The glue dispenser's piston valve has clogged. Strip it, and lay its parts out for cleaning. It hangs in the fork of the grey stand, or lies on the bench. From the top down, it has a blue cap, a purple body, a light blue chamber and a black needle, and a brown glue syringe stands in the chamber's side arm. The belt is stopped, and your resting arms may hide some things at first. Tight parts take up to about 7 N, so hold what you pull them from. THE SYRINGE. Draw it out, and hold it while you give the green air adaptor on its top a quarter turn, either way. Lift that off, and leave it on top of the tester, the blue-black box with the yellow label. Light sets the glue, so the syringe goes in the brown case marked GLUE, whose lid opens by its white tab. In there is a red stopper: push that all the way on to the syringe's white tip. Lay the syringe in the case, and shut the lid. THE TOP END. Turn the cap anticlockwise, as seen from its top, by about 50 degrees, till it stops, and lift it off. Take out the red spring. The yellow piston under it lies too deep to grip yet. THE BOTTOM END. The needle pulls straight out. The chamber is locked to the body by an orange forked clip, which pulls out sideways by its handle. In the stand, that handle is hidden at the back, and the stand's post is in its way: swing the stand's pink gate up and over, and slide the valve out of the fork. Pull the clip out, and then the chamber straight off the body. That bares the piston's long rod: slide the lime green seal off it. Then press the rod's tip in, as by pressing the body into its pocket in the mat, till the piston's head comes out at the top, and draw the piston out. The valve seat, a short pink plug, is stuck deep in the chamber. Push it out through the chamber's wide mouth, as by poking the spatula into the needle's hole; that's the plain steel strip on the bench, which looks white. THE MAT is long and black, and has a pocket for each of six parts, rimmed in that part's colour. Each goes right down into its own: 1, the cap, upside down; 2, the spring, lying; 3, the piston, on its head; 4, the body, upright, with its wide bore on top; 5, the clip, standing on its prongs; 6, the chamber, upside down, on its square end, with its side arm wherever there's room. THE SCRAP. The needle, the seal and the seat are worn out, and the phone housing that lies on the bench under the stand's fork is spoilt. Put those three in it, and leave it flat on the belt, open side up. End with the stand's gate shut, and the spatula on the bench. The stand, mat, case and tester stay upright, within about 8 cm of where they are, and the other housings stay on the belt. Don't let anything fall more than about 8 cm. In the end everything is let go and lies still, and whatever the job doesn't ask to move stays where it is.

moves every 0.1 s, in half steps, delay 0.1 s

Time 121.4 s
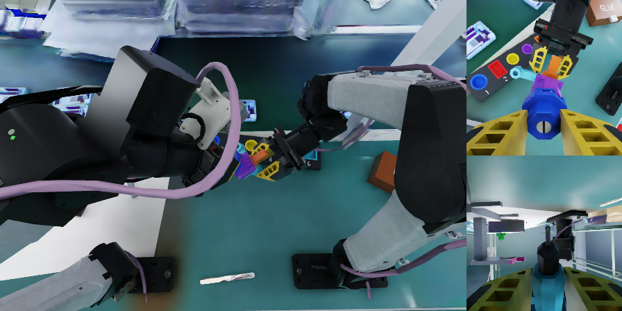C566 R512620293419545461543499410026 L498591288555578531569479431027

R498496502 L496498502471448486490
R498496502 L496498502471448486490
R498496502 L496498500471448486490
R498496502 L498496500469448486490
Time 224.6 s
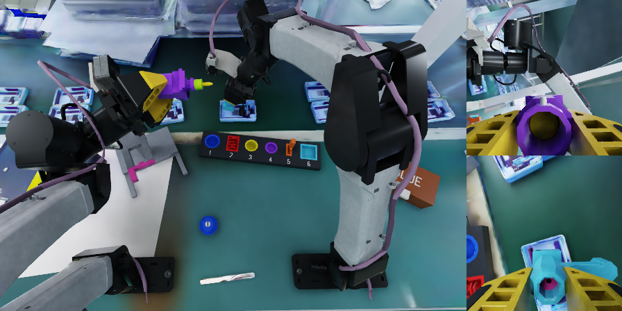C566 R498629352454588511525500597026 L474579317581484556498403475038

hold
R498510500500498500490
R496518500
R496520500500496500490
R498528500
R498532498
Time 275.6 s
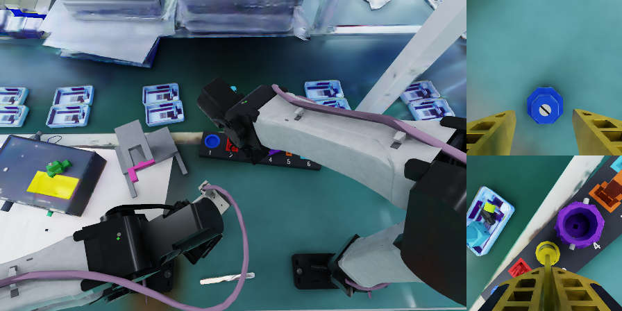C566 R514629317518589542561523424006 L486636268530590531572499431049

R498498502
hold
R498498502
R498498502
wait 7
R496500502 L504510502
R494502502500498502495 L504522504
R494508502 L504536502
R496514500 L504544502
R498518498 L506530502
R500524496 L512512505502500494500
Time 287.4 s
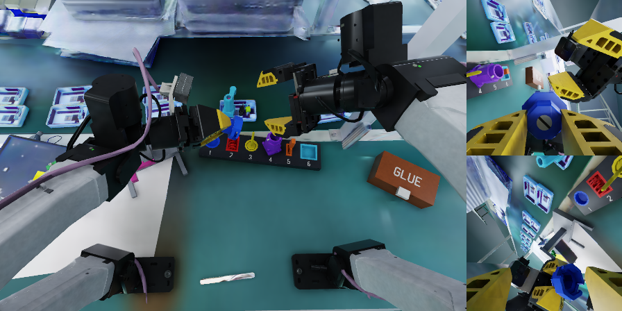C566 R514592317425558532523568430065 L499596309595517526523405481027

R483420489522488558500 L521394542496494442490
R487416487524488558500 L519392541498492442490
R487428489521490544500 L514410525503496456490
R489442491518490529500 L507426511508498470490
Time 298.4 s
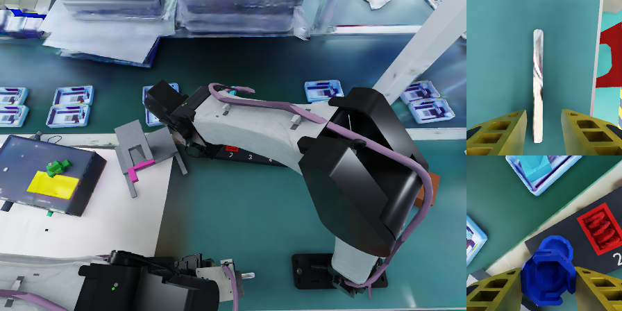C566 R485634322503590544579524444042 L491642238546589499512493401030

R516510503501504488490 L485490509512500505500
R516510503501504488490 L489488509512498503500
R514508503501504490490 L495486510508498501500
R514506503501504490490 L501486510506496498500
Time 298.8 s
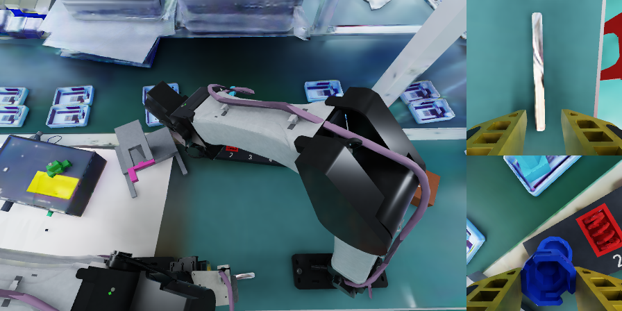C566 R485635322504590544579523444042 L488643238543590501510497401030

R514504503501504490490 L505484508504494498500
R514504503501504490490 L508484507504496496500
R514504503501502490490 L508482507504496496500
R514502501501502492490 L510482507504494496500
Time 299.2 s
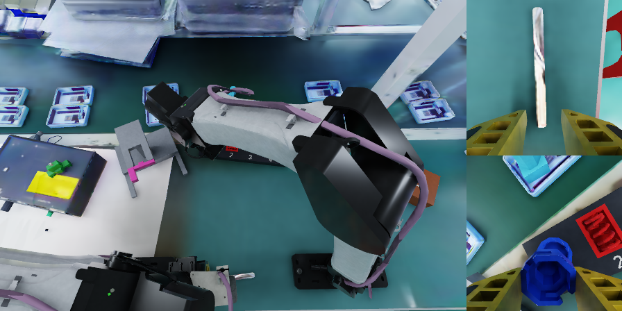C566 R486635322506590544579523443042 L487643238542591503510498401030

R510498501500502494490 L508484507502496496500
R506496500 L506492504
R504496500
hold
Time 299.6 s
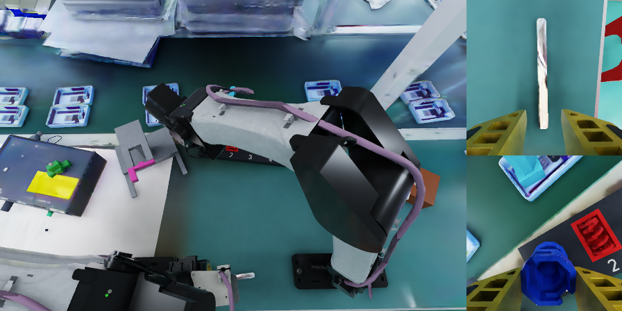C566 R487635322508589544579521443042 L489641239543590504511499401030

hold
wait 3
R500508502 L500514502
R500516504498502500490 L500528504500498500500
R500522504 L500542504
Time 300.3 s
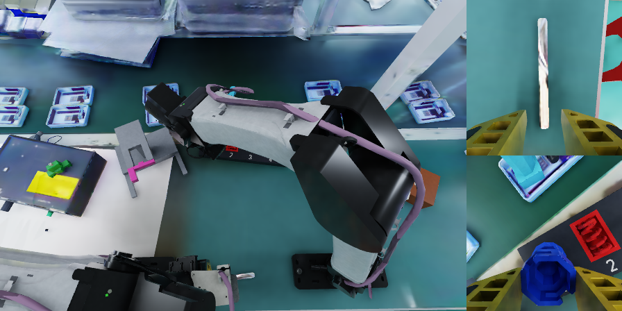C566 R487635322509589544579520443042 L489641239544590504512499401030

R500524504 L496554502
R498514506 L498542500
R496510500 L502522500
R496510496500498504490 L506510498
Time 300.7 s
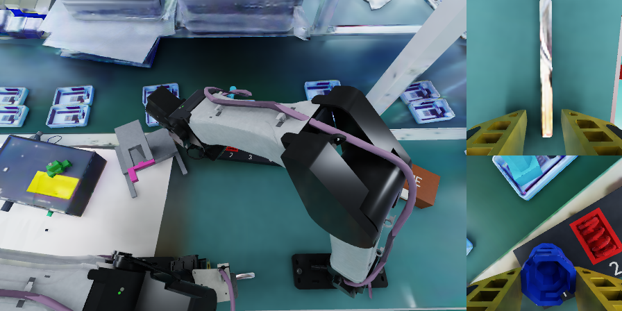C566 R487638323510590543579519442042 L488647239542591505512500401030

R498514494 L502510500
R501518492 L498510500
R503518492 L496512502
R501520492 L496510502
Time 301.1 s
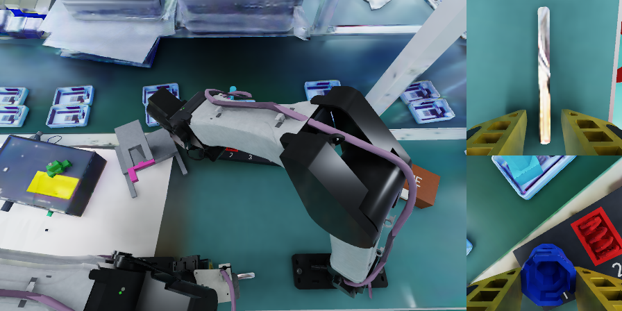C566 R487638323509589544579520442042 L489647239543590505512499401030

R501520492 L496508500
R500520494 L496506500
R502518496490500497490 L496506502
R504520500482500493490 L494506502
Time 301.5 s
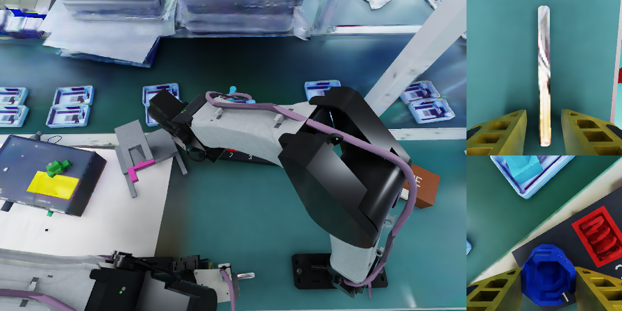C566 R487639323509589544579521442042 L489647239544590505512499401030

R502518502473500490490 L494506502
R500514500467498490490 L494506502
R500510500464498492490 L494506502
R498510500464498494490 L494506500
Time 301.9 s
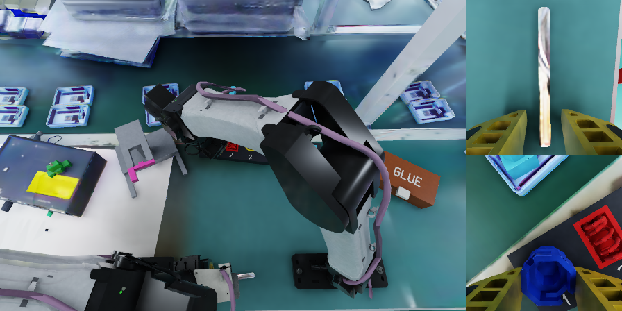C566 R486641323516593533579508440042 L489647239545589505512499401030

R500508500474498496490 L492506499
R500506498484498501490 L492506499
R500504498490498503490 L492506499
R498504498494498504490 L492506499
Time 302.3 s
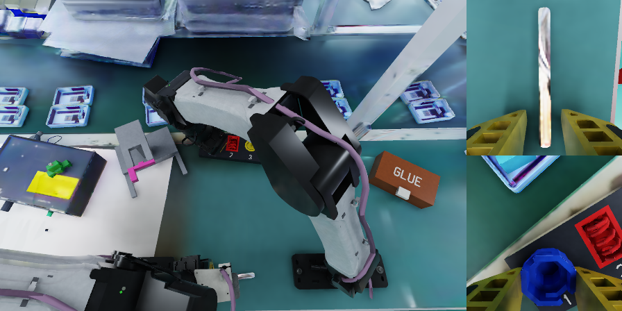C566 R486642324518595525579501439042 L489647239545589505512499401030

R498502500494498504490 L492506499
R498504500494498504490 L492506499
R498504500496498504490 L492506499
R498504498 L492506499
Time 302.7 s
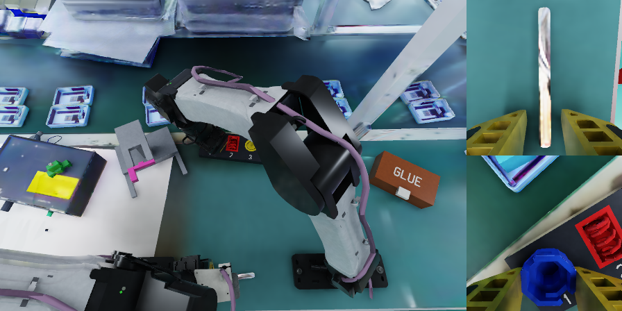C566 R486642324517596523579501439042 L489647239545589505512499401030

R496502498 L492506499
L492506499
L492506499
L494506500
L492506499
L492506499
L492506499
L494506500
R500502498498500500515 L492506499
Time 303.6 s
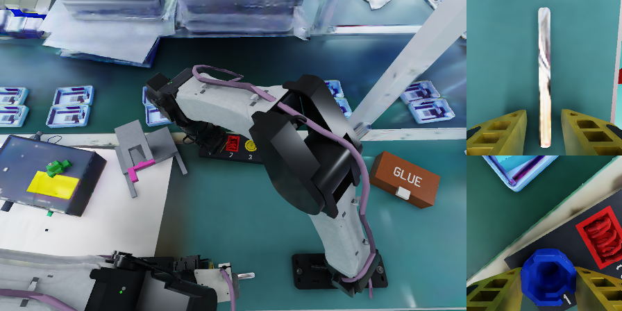C566 R486642324517596523580500440042 L489647239545589505512499401030

R502502498498500500515 L492506499
R502502498498500500512 L492506499
R504502500 L492506499
R504500500 L492506499
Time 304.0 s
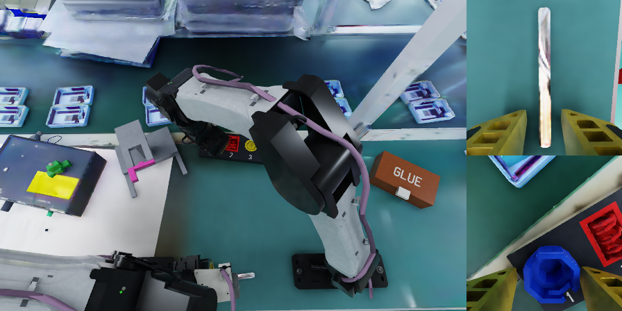C566 R485642324515596522580502440055 L489647239545589505512499401030

R506500500 L494506500
R506470500 L492506499500500502470
R508440499502498496500 L492506499500500502470
R508426499 L492506499500502504488
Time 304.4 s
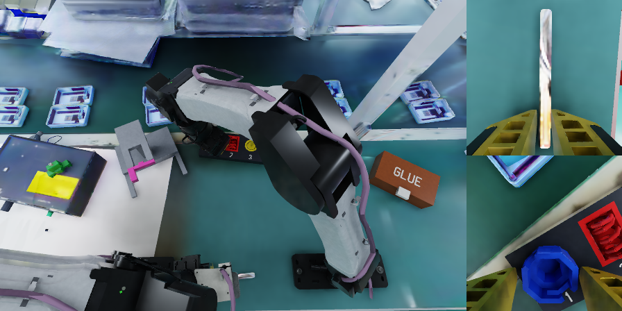C566 R486641323516596521580500440055 L490647240546589505513499401009

R512428497504492498500 L490506497500502506491
R520434493504486500500 L490506497500502506491
R531436484506476500500 L490506497498502506491
R540436479506468500500 L490506497
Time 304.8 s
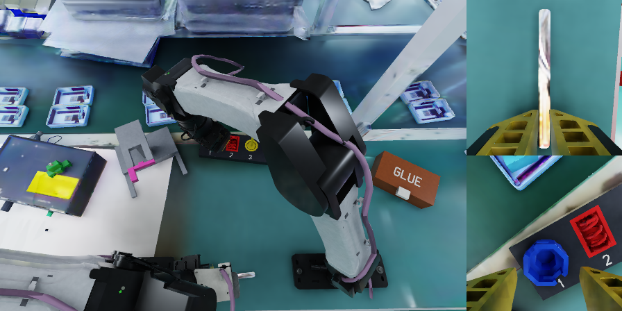C566 R487636322516596521582498443055 L490647240546589505513499401009

R546442475508460503500 L492504499
R546446479510454505500 L494504500
R546450479510450505490 L494504500
R541452481510448507490 L494504500
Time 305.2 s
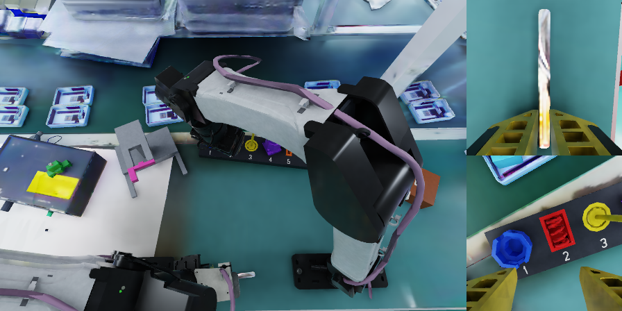C566 R495631316514596523591496459053 L490647240546589505513499401009

R533456484510448507494 L494504500
R527460486508452507500 L494504500
R521464489507458509500 L494504500
R508472497507472509500 L494504500
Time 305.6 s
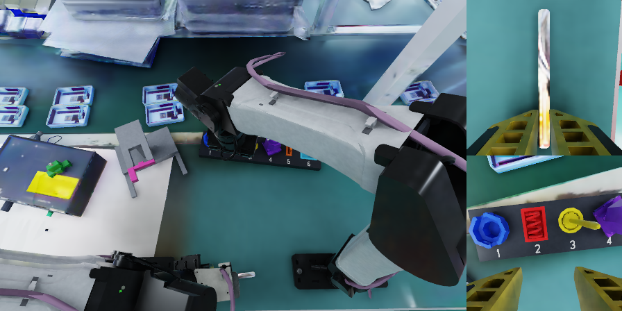C566 R503627312507596526599497484046 L490647240546589505512499401009

R506474496506478506500 L494504500
R504474498506480506500 L494504500
R508474495506482506500 L494504500
R513472493507482509500 L494504500
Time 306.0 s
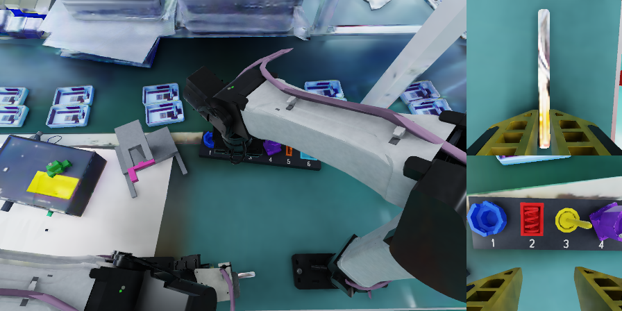C566 R505626311505596526600496493046 L490647240546589505512499401009

R510470495507484509500 L494504500
R508470495507484509500 L494504500
R506474498507486509500 L494504500
R502478498505490508500 L494504500
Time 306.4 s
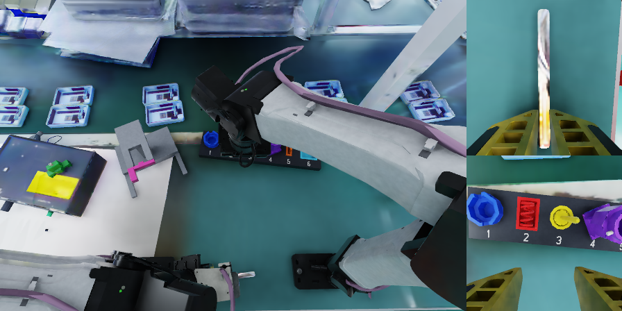C566 R507624309503596527600497501046 L490647240546589505512499401009

R500480502505494508500 L494504500
R496482504505498508500 L494504500
R496482504505498508500 L494504500
R496482504505500508500 L494504500
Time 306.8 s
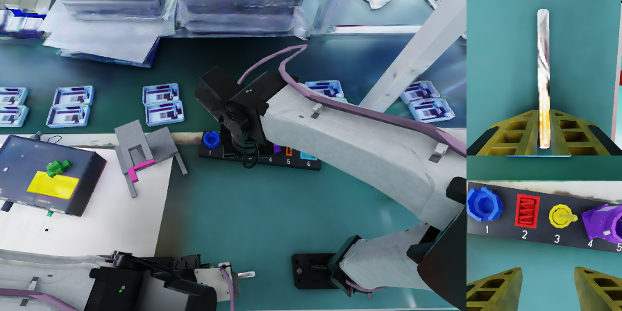C566 R508624309502596526600497504046 L490647240546589505512499401009

R496482504505500508500 L494504498
R498484504506500506500 L494504498
R498488504504500504500 L494504500
R500496502 L494504500
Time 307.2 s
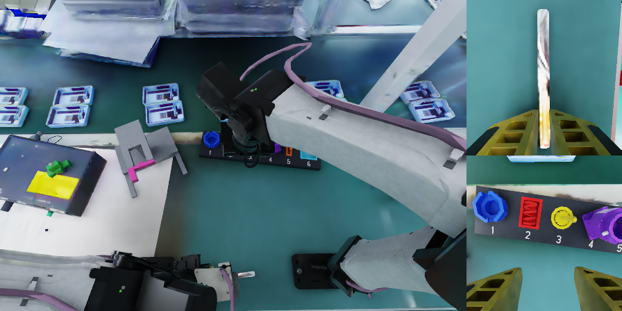C566 R507622309499596528600500504046 L490647240546589505512499401009

L494504498
L494504498
R512498527 L494484500
R526494554 L492464501500498504491
R535492577502500502500 L492444503
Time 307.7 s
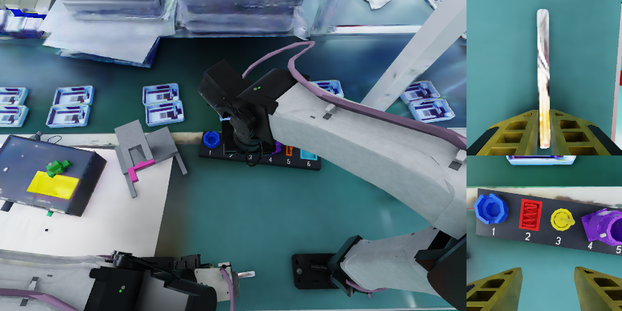C566 R509621311498596528600501504046 L489647240545589505512499401009

R518492563 L500446502
R514502561498488504500 L510450505494496496492
R518510565496484506500 L516456507493494491492
R521514578493480508500 L521454509491492489492
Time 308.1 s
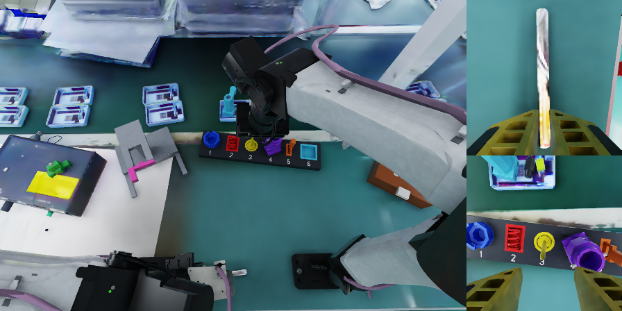C566 R515621320497596528600502503046 L485644241538592505514500401009

R516512563496484506500 L528454504493498485492
R514518557496478506500 L529448510489494483491
R520526553494474504500 L529444518485490483491
R530536562492472503500 L528438526481486483491
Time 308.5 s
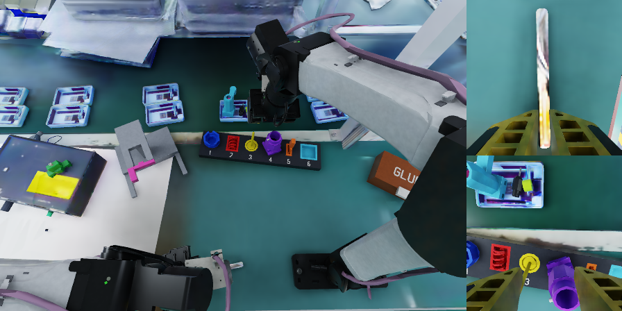C566 R521623329494597525600504508046 L484643243536593504521496402009

R525530552494478502500 L529444516485494483492
R506518532498482502500 L526440524481492483492
R487504515500486504500 L524432536475486482492
R479498511502490504500 L522424554471478480491
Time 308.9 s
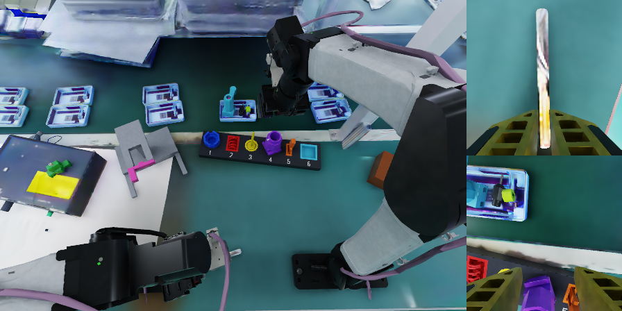C566 R528628336492598521599505514046 L483639248536593499534486407009

R483498511502494504500 L522422556469480480491
R485498511 L519426551469484480491
R485498509 L519426551469484480491
R487500507 L518424553471484480491
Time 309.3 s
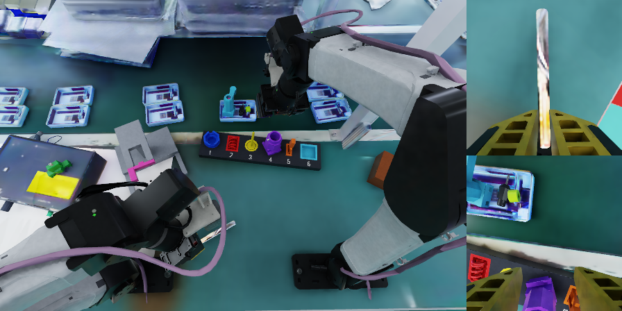C566 R527627336491597521598506517046 L482632259539592491554470421009

R492504503 L516422557471482480491
R496506500 L514424559473478480491
L510426559473476482491
L510426559473474482491
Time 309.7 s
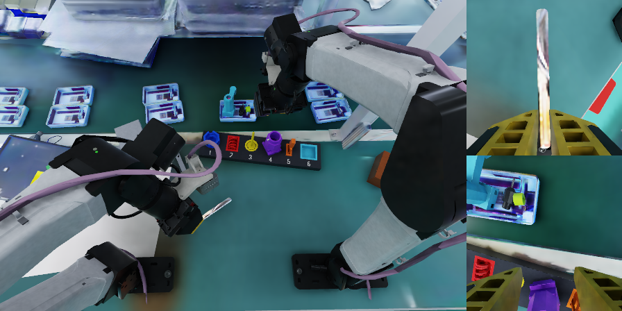C566 R525628337490597521598507518046 L482625268543588481565455439009

L508426561471472484491
L508426563471470486491
L506426561469470488491
L504428558469468488491
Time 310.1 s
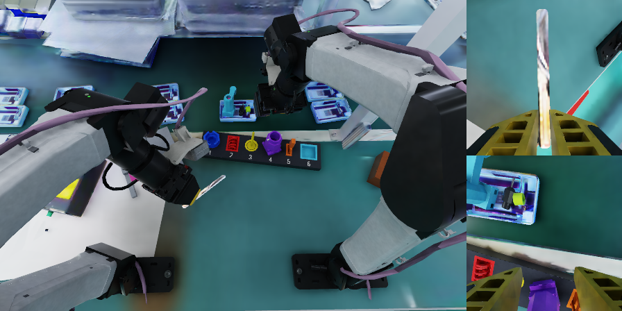C566 R525628337490597521598507518046 L481616280550583474573444462009

L502430556465464490491
L504434556465462490491
L508434557463462489491
L512442559463460489491
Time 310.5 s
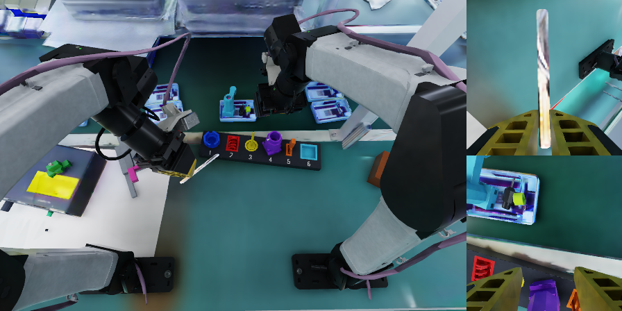C566 R525628337490597521598507518046 L480610290556577470577438487009

L514446559462460491491
L518454561462458491491
L522458564462458491491
L526464564462456491491
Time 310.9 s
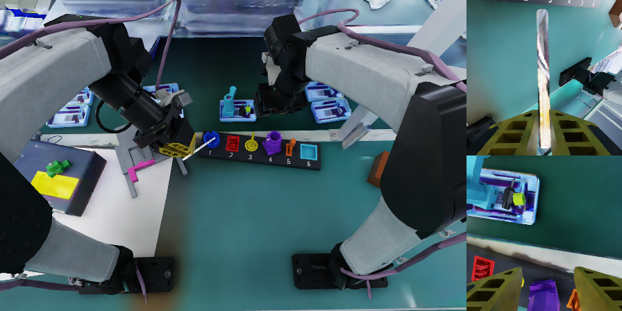C566 R525628337490597521598507518046 L481607300563571467577438513009

L528468566460456491491
L529470568460456491491
L529470570460454491491
L527470572460454491491
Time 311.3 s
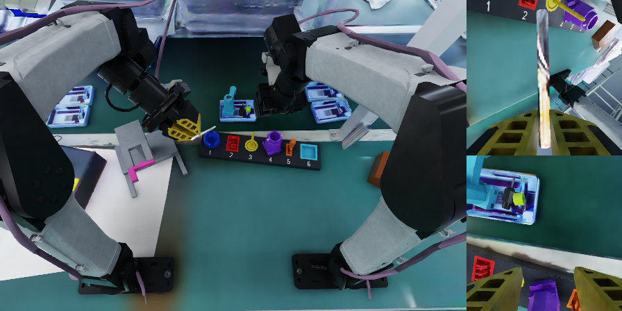C566 R525628337490597521598507518046 L484606310569564468572442539009

L527470572460454491491
L527470574460454491491
L527472572460454493491
L527472572458454493491
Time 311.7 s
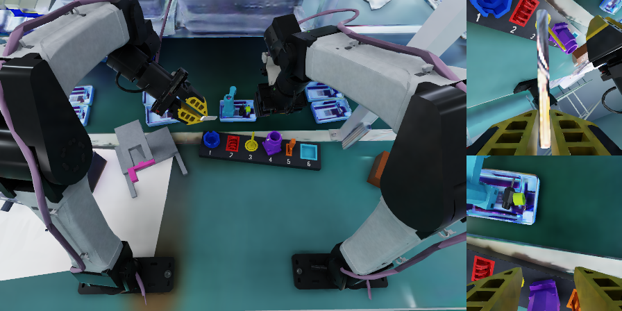C566 R525628337490597521598507518046 L487606319575559471563450560009

L527472576460454491491
L529474578460454491491
L531474578462456491491
L531474582462456491491
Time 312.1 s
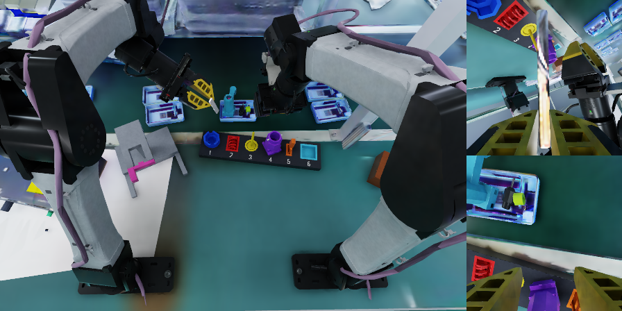C566 R525628337490597521598507518046 L490606329580554475548465580009

L531474582465456490491
L526474562475468490491
L524476556477470490491
L522474554479472491491
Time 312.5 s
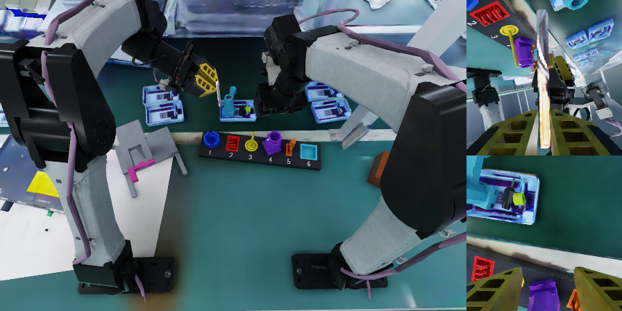C566 R525628337490597521598507518046 L492606338584551482532480593009

L522474556481472491491
L519476545487480491491
L517476541489482491491
L518476537491486489491
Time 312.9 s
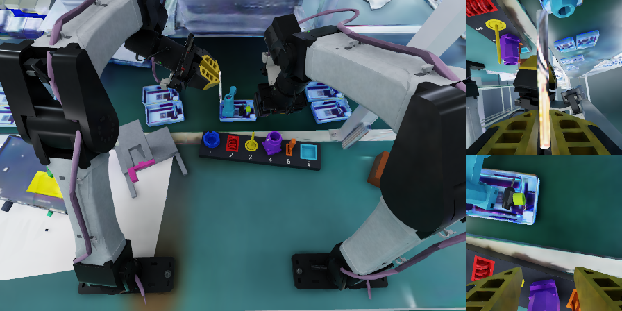C566 R525628337490597521598507518046 L494606344586549487521490597009

L518476535491486489491
L520476535493488489491
L520476533493488491491
L520474533495488492491
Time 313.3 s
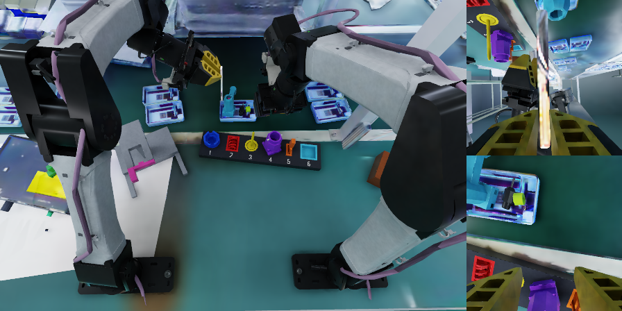C566 R525628337490597521598507518046 L494606348587548489514497599009

L518474529497490490491
L516476523499492490491
L515476519503496490491
L515476515503498490491
